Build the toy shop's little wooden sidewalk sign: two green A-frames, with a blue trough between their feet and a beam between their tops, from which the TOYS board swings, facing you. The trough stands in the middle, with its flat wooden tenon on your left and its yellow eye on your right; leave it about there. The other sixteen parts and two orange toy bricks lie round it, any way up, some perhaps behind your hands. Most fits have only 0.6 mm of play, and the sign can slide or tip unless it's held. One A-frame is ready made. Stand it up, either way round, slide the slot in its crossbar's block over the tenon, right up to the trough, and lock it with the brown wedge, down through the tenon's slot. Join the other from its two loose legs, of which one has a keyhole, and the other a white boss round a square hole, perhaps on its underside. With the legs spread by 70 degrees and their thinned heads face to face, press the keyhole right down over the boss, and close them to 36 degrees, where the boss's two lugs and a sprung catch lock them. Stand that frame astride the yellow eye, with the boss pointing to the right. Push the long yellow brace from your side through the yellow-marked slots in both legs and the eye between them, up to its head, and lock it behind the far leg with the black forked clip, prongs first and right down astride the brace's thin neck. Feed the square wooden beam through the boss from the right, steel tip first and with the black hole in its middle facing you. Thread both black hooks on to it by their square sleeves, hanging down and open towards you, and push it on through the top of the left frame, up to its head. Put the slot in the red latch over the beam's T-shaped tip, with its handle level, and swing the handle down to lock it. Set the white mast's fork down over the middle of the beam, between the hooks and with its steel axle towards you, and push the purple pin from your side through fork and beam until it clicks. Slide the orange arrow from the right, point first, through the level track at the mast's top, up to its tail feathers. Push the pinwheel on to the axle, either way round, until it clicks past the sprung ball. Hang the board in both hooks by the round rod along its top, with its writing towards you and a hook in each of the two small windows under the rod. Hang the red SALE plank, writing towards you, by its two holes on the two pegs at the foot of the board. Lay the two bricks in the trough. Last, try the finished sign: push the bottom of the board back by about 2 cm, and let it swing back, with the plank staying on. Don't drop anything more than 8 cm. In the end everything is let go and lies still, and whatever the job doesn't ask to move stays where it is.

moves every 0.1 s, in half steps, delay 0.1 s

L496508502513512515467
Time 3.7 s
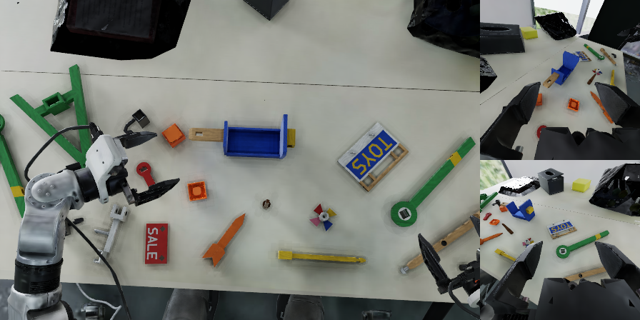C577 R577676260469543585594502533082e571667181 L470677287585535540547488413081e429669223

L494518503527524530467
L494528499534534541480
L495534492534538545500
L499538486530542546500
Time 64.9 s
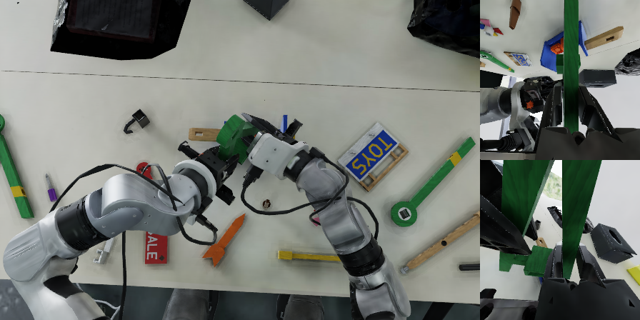C577 R497675301427524564553461575016e553677232 L497675288545567559420500560015e436648247

L498498502500500500484
L498498502500500500484
hold
hold
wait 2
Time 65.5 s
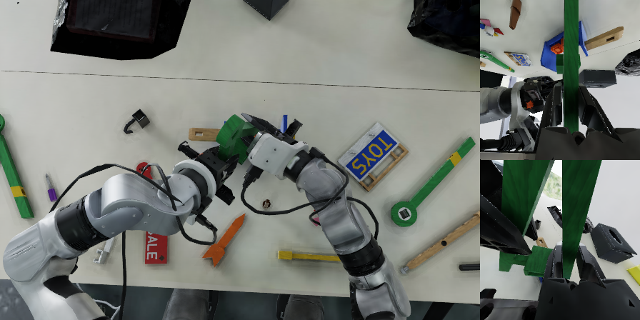C577 R497675301428525564553461575016e553677232 L497675288545567559420500560015e436648247

R500500500500500500514
R500500500500500500513
R500500500500500500510
L504498500
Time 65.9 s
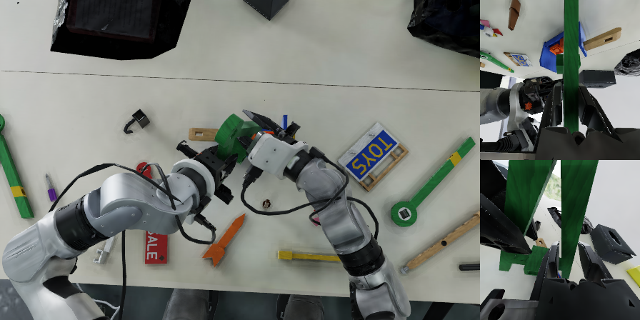C577 R497675301427524564553460575027e553677232 L496675289544567559420500560015e436648247

L504498498
L504498500
hold
hold
hold
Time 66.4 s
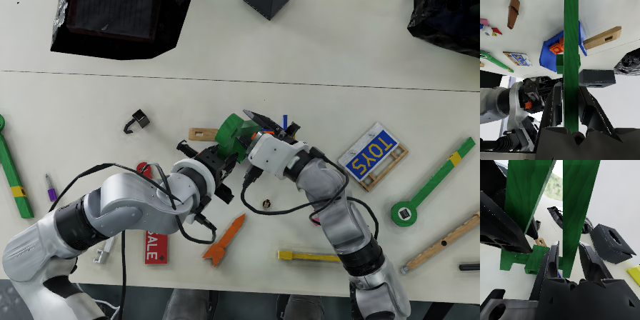C577 R497675301427524564553460575027e553677231 L497674289544567560420499560015e436648247

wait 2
R518496480
R539488462
R552480449
R552474447
R538480454507506509500
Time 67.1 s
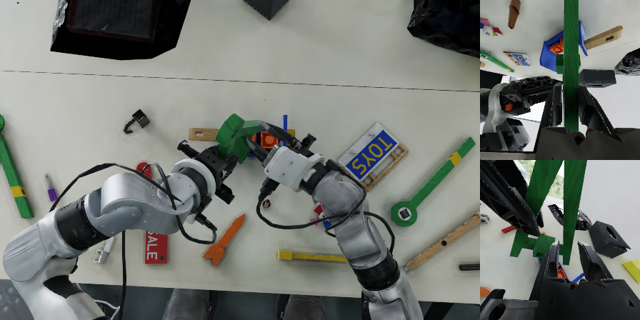C577 R504674295428525565553460575027e558678226 L497674289545567559420500560015e436648247

R529486461514514517500
R518494474515530531500 L468476503498488504490
R517498484515542539500 L438452507495476508490
R519510492506550542500 L422454521492460503490
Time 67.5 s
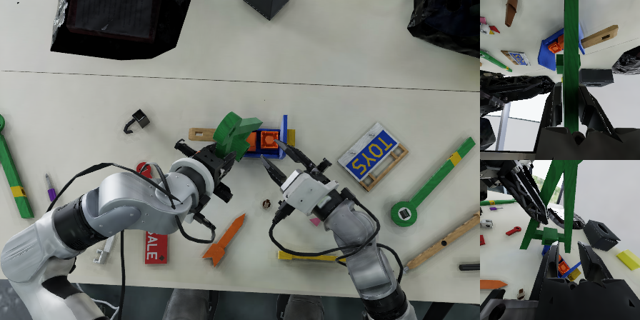C577 R509673288434513574567465566027e559682215 L494672290541567562418498557015e436646246

R522518496496550541500 L428472530489452491490
R518530494483548538500 L423498539491446487490
R514540495475548534500 L413510544493442489490
R509552491466550527500 L407546536494448499490
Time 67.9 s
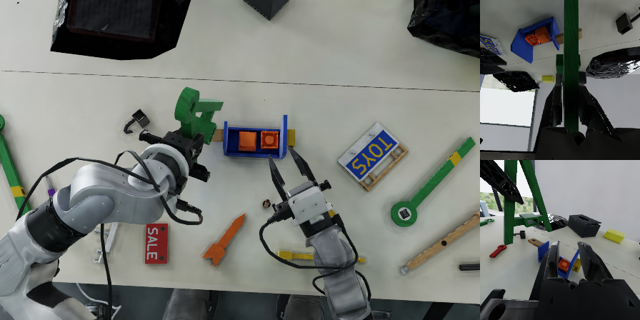C577 R514677288459503591590488541027e548689205 L481668295525569568405502532015e432642243

R501538492475532514500e458506484 L438538522496468500490e489516487
R499540490475532508500 L435556518495474508490
R493528491482518506500e479502494 L459534512499484506490e495512492
R489518491488510505500e492500497 L473520508498490504490e498508496
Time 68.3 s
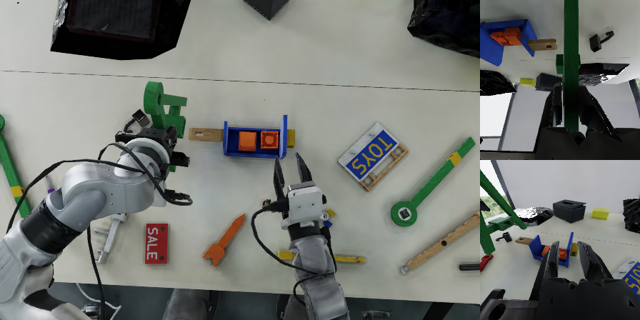C577 R517683289482514597598502518027e541690202 L469676299510572568401502512015e430645241

R487510491e516498501 L492504503e498502498
R485504493e518498502 L496502500e500500498
R491514489490512499500 L492524503498494502490
R491514491492514499500e488500501 L492524501e500510500
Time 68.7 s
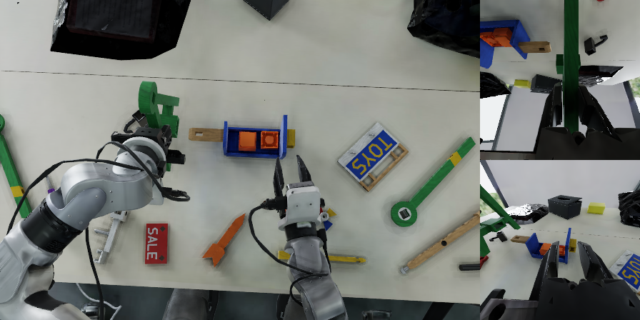C577 R518684289487517598599503513027e541690203 L468678300507573568400501509015e430646241

R493512491494508499500e498500502 L494518501e500508500
R495506494e516498505 L494504501e500502498
R499516492490516497500 L490526503498494504490
R497514492490514499500e489500507 L492526503498494502490e502512500
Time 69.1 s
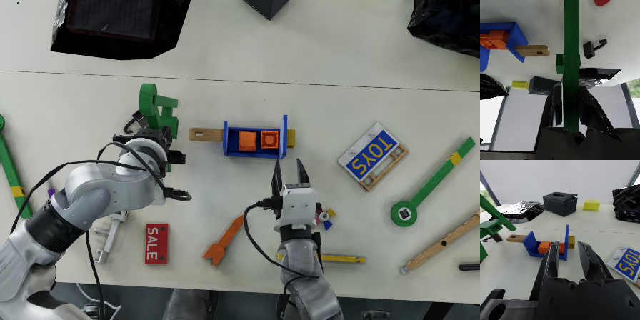C577 R518685288494520598600502506027e540690203 L467680300506573568400501507015e430647241

R495518492490512497500 L506528501
R495512494494504497500e505500506 L504516500e504510504
R495512494494506499500 L514522499
R493510495494502499500 L510518499
